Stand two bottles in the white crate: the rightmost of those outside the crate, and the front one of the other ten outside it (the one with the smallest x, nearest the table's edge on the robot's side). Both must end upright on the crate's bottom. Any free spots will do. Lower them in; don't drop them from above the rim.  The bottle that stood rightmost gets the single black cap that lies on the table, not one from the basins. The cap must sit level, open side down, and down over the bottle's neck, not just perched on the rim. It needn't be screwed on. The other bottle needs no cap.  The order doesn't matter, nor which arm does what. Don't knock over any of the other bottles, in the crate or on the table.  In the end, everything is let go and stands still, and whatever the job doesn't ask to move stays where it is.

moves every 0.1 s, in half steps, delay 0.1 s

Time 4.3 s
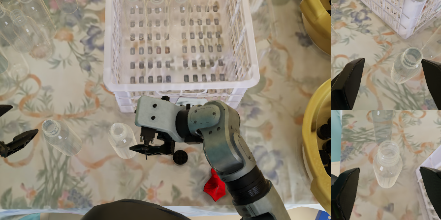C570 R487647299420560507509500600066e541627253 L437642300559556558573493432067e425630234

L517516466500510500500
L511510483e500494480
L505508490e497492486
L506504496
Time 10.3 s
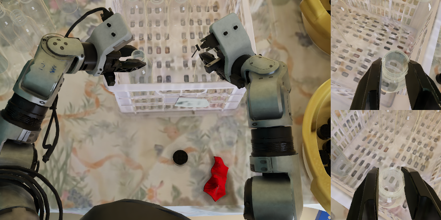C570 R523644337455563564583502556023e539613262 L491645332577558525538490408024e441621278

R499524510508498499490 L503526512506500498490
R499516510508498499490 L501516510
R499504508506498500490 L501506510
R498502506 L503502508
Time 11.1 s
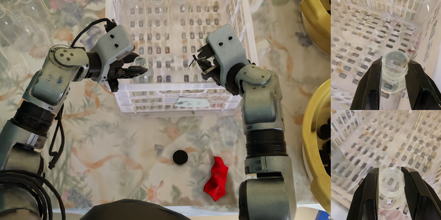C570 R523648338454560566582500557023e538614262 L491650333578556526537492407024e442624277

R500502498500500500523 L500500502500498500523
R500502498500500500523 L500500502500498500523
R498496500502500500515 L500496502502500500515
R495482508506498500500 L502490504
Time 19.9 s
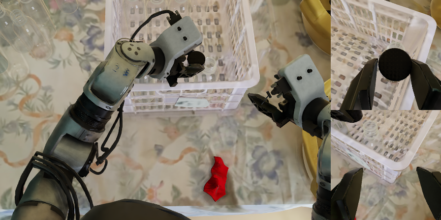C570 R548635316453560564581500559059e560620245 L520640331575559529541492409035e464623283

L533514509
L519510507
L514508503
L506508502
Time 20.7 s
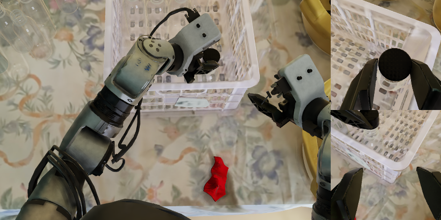C570 R548635316453560564581500559059e560620245 L526642334574560529542493409035e470620283

L502524496
L504518496
L504510498
L504506496
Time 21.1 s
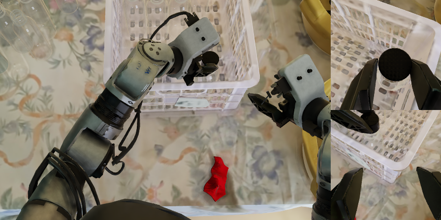C570 R548635316453560564581500559059e560620245 L526645334574560529542492410035e470622283

L502506496
L504506496
L504504496
L502504498
hold
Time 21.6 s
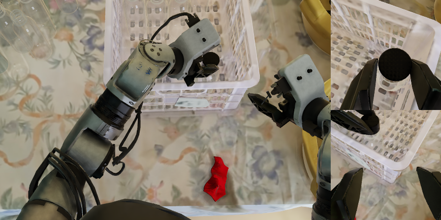C570 R548635316452560564581500559059e560620245 L526645333574561529542493409035e470622283

hold
hold
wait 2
L500506500
L498512500
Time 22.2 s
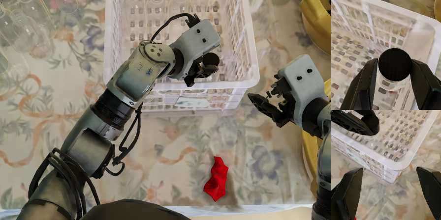C570 R548635316452560564581500559059e560620245 L526646333574561529541493409035e470622283

L498512500
L498510502
L500504502500500500519
L500502502500500500519
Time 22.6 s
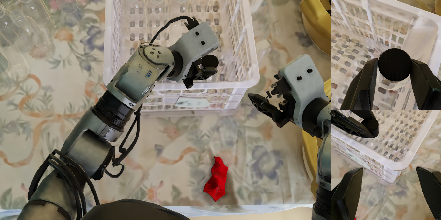C570 R548635316452560564581500559059e560620245 L526648333574561529541492409038e470623282

L500500500500500500513
hold
hold
hold
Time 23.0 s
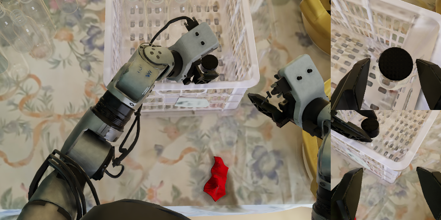C570 R548635316452560564581500559059e560620245 L526648333574561529541492409053e469623282

hold
L485478493500500500508
L473460486500500500508
L460442479498500500505
L456432474
L462444477
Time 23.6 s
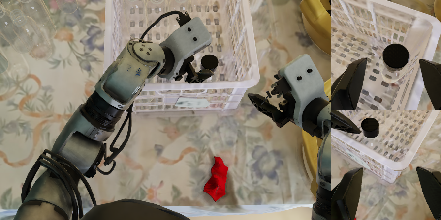C570 R548635316452560564581500559059e560620245 L521641332573561530542494409062e466622283

L474456480
L489476489
L494488497
L496496500
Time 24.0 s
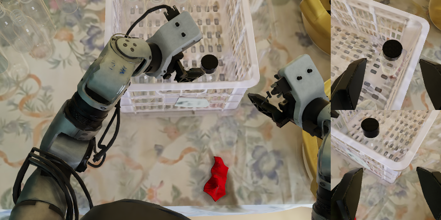C570 R548635316452560564581500559059e560620245 L517634329573562529541494409062e462621284

L496496500
L498496500
L498496500
hold
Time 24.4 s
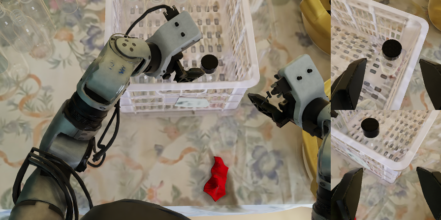C570 R548635316452560564581500559059e560620245 L517634329574561529541493409062e462621284

hold
hold
hold
hold
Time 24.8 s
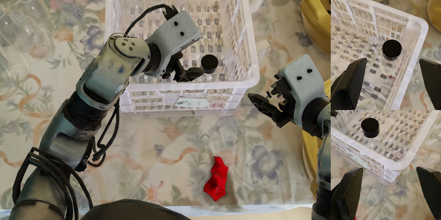C570 R548635316452560564581500559059e560620245 L516634329574561529542493409062e462620284

hold
hold
hold
hold
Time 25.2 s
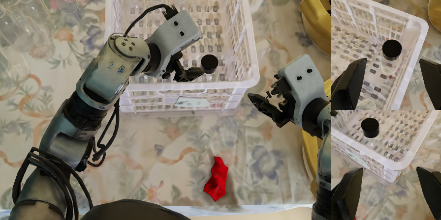C570 R548635316452560564581500559059e560620245 L516634329574561529542493409062e462620284

hold
hold
hold
hold
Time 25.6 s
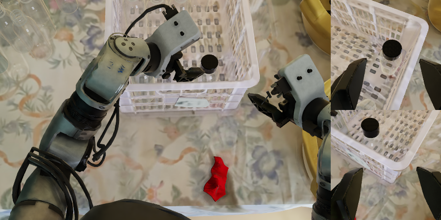C570 R548635316452560564581500559059e560620245 L516634329574561529542493409062e462620284

done
